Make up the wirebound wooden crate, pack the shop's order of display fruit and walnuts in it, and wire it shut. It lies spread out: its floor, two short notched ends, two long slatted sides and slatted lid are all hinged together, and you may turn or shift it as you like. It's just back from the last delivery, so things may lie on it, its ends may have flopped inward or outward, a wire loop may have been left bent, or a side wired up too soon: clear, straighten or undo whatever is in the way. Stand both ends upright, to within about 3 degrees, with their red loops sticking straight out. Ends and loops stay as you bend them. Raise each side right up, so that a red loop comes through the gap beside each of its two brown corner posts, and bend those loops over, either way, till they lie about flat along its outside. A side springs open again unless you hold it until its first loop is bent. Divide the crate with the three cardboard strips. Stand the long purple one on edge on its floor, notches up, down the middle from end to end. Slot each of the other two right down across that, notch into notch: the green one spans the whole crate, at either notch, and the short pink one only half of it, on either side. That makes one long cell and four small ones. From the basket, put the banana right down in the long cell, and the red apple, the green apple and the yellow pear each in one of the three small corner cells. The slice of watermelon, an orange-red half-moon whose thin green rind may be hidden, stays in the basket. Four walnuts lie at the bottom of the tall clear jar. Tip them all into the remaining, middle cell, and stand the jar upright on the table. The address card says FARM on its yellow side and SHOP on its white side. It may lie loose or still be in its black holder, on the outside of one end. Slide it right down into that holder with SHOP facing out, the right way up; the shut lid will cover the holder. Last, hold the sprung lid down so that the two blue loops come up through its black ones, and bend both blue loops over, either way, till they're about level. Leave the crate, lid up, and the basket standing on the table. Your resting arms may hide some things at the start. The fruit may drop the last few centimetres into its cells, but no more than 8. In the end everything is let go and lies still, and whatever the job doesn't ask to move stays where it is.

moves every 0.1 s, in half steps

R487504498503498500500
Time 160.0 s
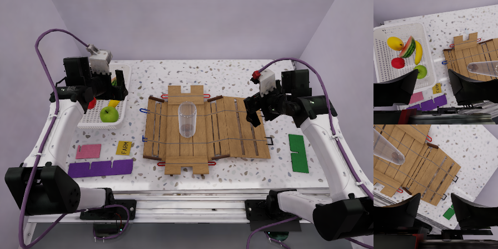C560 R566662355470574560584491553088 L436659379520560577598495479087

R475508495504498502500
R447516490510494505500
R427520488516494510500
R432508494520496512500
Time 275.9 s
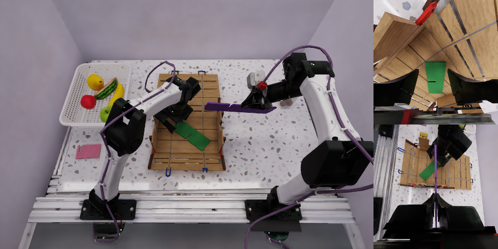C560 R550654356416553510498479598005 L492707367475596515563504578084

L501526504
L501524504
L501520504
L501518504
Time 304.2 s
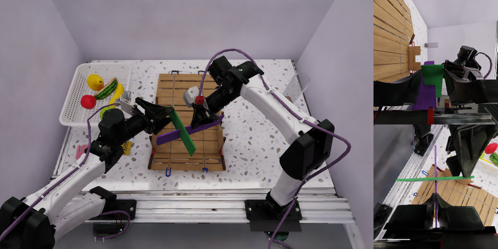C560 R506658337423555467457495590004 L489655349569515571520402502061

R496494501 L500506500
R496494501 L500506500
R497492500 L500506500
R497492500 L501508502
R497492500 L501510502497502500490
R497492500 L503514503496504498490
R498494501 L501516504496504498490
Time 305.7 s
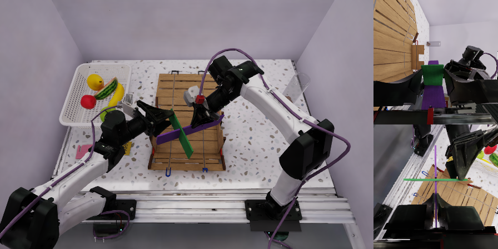C560 R506657338423554466457495590004 L489661350571517568520402504061

R497496500 L500506500
R497494500 L500506500
R497494500 L500506500
R497494500 L500506500
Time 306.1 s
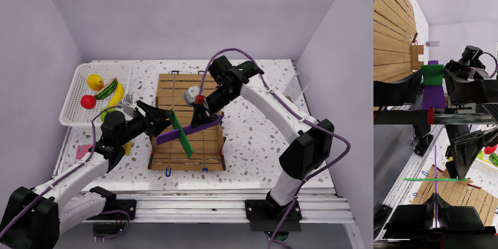C560 R506657338423554466457495590004 L489661350571516568519402503061

R497496500 L500506500
R497496500 L500506500
R497496500 L500506500
R497496500 L499506498
R497496500 L499506498
R499496498 L499506498
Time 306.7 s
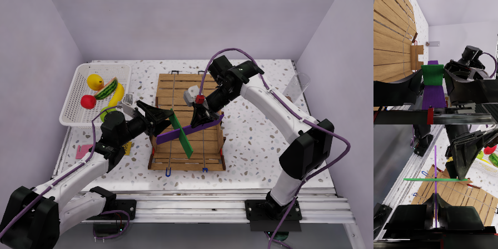C560 R506657338423554467457495590004 L489661350571515568518402503061

R499496498 L499506498
L500508497
R499496498 L502506499
L502506499
L502506499
L500506500
L500506500
L499506498
L499506498
L500508500
L500508500
L500508497
L499508498
L500508497
L499508498
L500508497
L500506500
L502506499
L500502500
L502500499
L500498500500500500490
L501496502
L498496501500500500527
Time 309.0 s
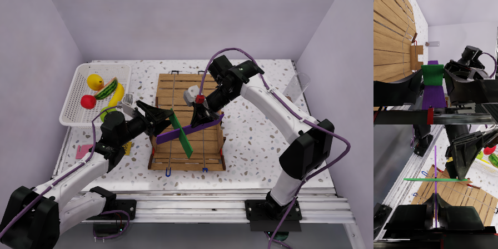C560 R506657338423554467457494590004 L489661350571515568518402503062

L500496500500500500527
L492494499500500500523
R508514494496502493496 L481480503
R508514494496502493496 L461474504
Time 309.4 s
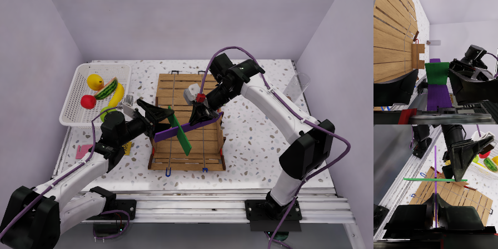C560 R505655339421552467457491590004 L488662349573517567519402505087

R508514494496502493496 L445466507
R510516494496502493496 L429462518504494499500
R512516490494502492496 L421462530502492499500
R514516488492502491496 L420468536496486501500
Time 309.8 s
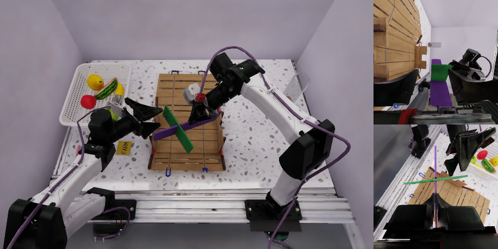C560 R504655339421552468457488589004 L477663351570520569519402509087

R514518488491502489496 L429456531496486501500
R513522497491508486496 L437460519493480504489
R511526504491512484496 L438472507487472506489
R508534522491522476496 L438484497481464508491
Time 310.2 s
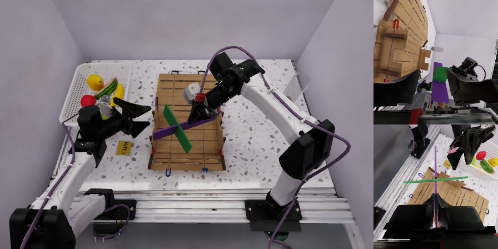C560 R504654340420551469457488590005 L467664353564529572519404521077

R507544539490532469496 L434490496478458511500
R508556559489546462496 L428494501476452515500
R505564574488554458496 L422502503473450518500
R500572581486560459496 L418506501471450522500
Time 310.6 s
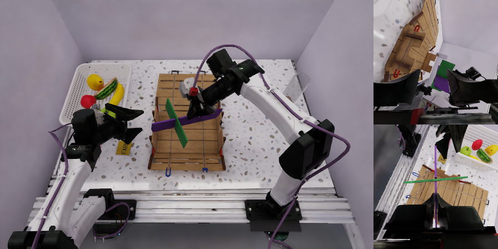C560 R503656347420557480470491595005 L460668350549545575520411540076

R500578584486564462496 L415506501471450522500
R503584576487560466496 L415506498471450524500
R506588566488554471496 L414506497472450526500
R509600545488542473496 L412504495474452528500
